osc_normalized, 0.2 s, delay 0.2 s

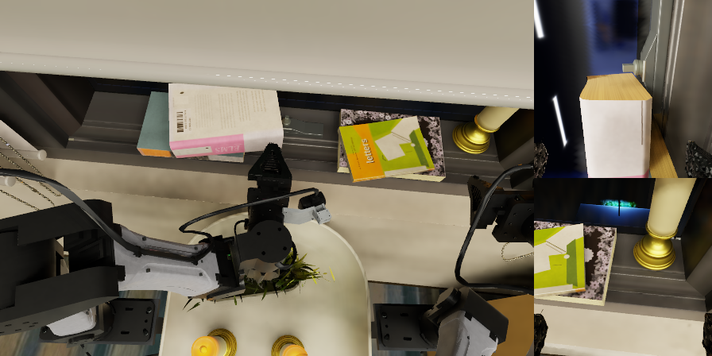R 190 -351 239, 85 0 -52, 1 -100 1, 94. L 256 -5 164, 100 -7 -6, -6 2 -100, 88. Camera -22 -2 708, 42 1 -91, 2 -100 0

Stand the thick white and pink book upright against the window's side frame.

[0.000, 0.000, 0.000, 0.000, 0.000, 0.000, -1.00, 0.004, -0.002, 0.009, -0.002, -0.002, 0.003, -0.89]
